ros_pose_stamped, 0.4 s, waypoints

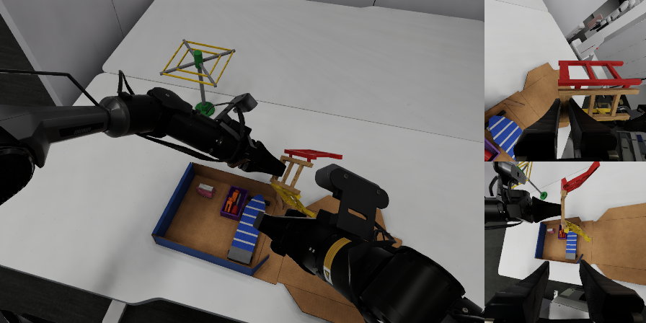R 221 -79 249, 52 40 -75, 4 -89 -45, 44. L 360 -30 190, 6 -88 -47, -57 -42 71, 13. Camera 5 -61 689, 57 15 -81, 25 -97 0
right_pose: {position: {x: 0.2209, y: -0.0794, z: 0.2488}, orientation: {x: -0.934, y: 0.045, z: -0.269, w: 0.229}}
right_gripper: {position: 0.0444}
left_pose: {position: {x: 0.3602, y: -0.0302, z: 0.1903}, orientation: {x: 0.823, y: -0.240, z: 0.175, w: 0.484}}
left_gripper: {position: 0.0126}

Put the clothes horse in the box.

right_pose: {position: {x: 0.2209, y: -0.0795, z: 0.2489}, orientation: {x: -0.934, y: 0.044, z: -0.269, w: 0.230}}
right_gripper: {position: 0.0451}
left_pose: {position: {x: 0.3511, y: -0.0307, z: 0.1962}, orientation: {x: 0.815, y: -0.234, z: 0.155, w: 0.507}}
left_gripper: {position: 0.0000}
